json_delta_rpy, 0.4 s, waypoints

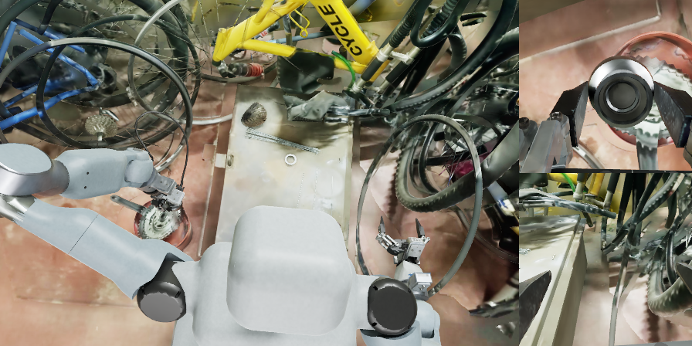R 256 -366 419, 95 1 -30, 1 -100 0, 101. L 277 334 293, -5 -17 -98, -95 31 -1, 52. Camera -25 38 1526, 33 2 -94, 8 -100 1

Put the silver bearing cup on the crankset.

{"right": {"position": {"x": -4.1, "y": -4.1, "z": -0.3}, "rotation": {"roll": -0.4, "pitch": 0.4, "yaw": -0.3}}, "left": {"position": {"x": -67.3, "y": 81.5, "z": -12.6}, "rotation": {"roll": -0.1, "pitch": 0.2, "yaw": 4.3}, "grip": 0.39}}
